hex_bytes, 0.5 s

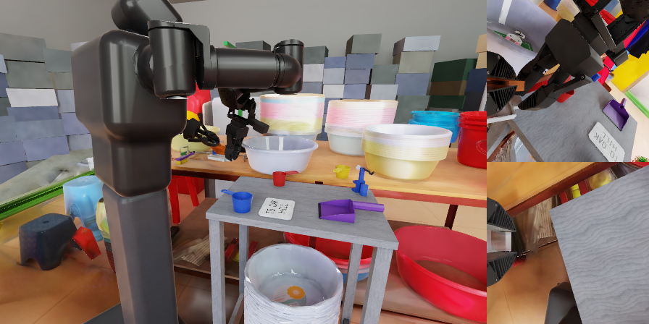R -49 262 981, -21 97 15, -57 0 -82, 24. L -113 202 1003, 89 42 -16, -42 67 -61, 5. Camera 360, 0 28 96, 100 0 0

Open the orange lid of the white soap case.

8137F7804803809808FFF79A6B98495717F745EFFF
